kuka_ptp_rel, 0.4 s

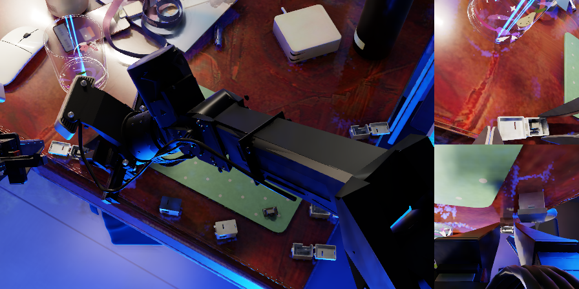R joints 41 136 102 -12 -27 -28, 402 152 14, 15 75 -64, -98 19 -1, 15. L joints 0 98 38 21 28 -12, 403 222 26, 68 -46 -56, -21 -86 46, 0. Camera 0 1 704, 52 -2 -85, 1 -100 3

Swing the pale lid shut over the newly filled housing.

R: PTP_REL {A1 0.00, A2 -0.01, A3 -0.01, A4 0.00, A5 0.00, A6 0.05}
R: GRIP(5.5)
L: PTP_REL {A1 -0.53, A2 3.20, A3 -0.73, A4 4.06, A5 -0.41, A6 -0.37}
